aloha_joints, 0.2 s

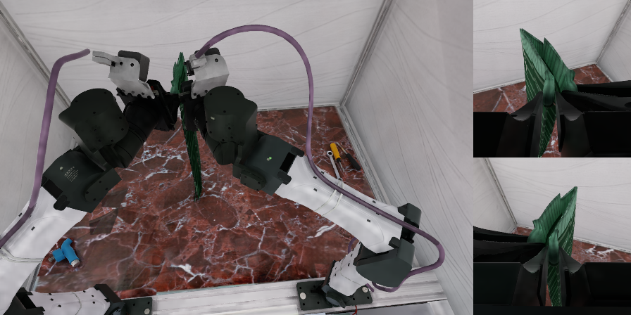R joints 56 91 103 -10 33 4, 340 36 477, 92 39 3, 39 -92 -10, 12. L joints -42 77 93 -16 -18 -6, 344 69 477, 92 -40 0, -40 -91 12, 12. Camera -89 -33 854, 57 -4 -82, -9 -100 -1
[-0.740, 1.340, 1.617, -0.276, -0.313, -0.110, 0.14, 0.973, 1.590, 1.802, -0.178, 0.580, 0.078, 0.13]

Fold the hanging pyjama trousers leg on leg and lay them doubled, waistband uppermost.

[-0.836, 1.386, 1.579, -0.158, -0.426, -0.102, 0.00, 0.904, 1.474, 1.630, -0.103, 0.503, 0.090, 0.00]
